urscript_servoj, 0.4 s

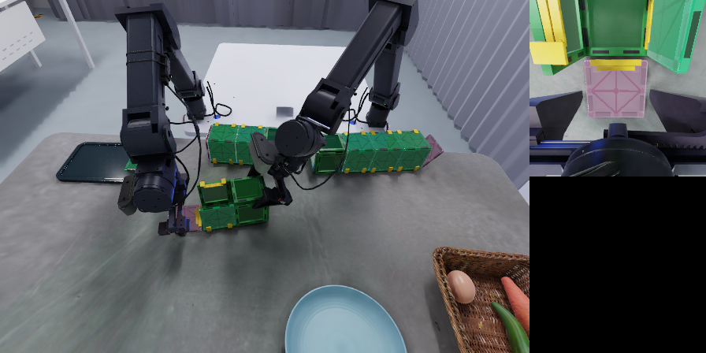R joints 8 129 99 -60 3 84, 424 -240 19, 0 1 -100, 97 26 0, 87. L joints -38 120 88 -21 24 31, 378 -74 77, 17 -65 -74, 97 25 0, 81. Camera 787 -32 560, -69 -3 -73, -5 100 1
servoj([0.1343, 2.2440, 1.7222, -1.0424, 0.0591, 1.4633]) # right
rq_move(3) # right
servoj([-0.6604, 2.0902, 1.5374, -0.3663, 0.4163, 0.5409]) # left
rq_move(19) # left

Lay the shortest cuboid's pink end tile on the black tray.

servoj([0.1352, 2.2504, 1.7222, -1.0424, 0.0602, 1.4633]) # right
rq_move(11) # right
rq_move(111) # left
